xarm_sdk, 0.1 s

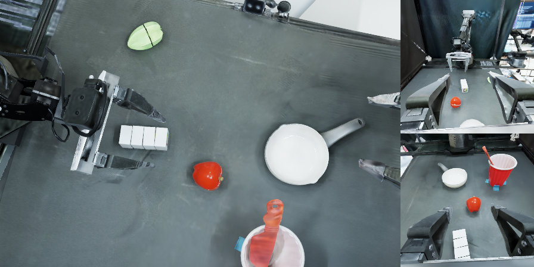R 48 -105 161, -2 91 -41, 100 0 -3, 66. L 7 167 311, 1 -100 2, -100 -1 7, 67. Camera 163 -3 757, -24 -5 -97, -23 97 0
right.set_servo_cartesian([48.2, -105.1, 160.7, -175.9, -65.8, 86.4])
right.set_gripper_position(840)
left.set_servo_cartesian([7.3, 167.5, 311.4, 71.8, -85.9, 18.6])
left.set_gripper_position(850)

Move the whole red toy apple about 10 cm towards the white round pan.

right.set_servo_cartesian([59.1, -87.7, 135.3, -178.7, -59.5, 88.8])
left.set_servo_cartesian([7.3, 167.5, 311.6, 71.3, -85.9, 19.1])
